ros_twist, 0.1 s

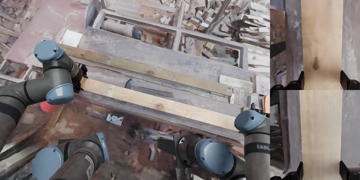R 109 -544 91, 6 -2 -100, 95 -30 6, 67. L 356 250 89, 6 -2 -100, 95 -30 6, 66. Camera 84 9 750, 32 -4 -94, -4 -100 3

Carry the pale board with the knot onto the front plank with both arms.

right_twist: {linear: {x: 0.003, y: -0.001, z: -0.052}, angular: {x: 0.00, y: 0.00, z: 0.00}}
right_gripper: {position: 0.048}
left_twist: {linear: {x: -0.001, y: -0.001, z: -0.054}, angular: {x: 0.00, y: 0.00, z: 0.00}}
left_gripper: {position: 0.048}
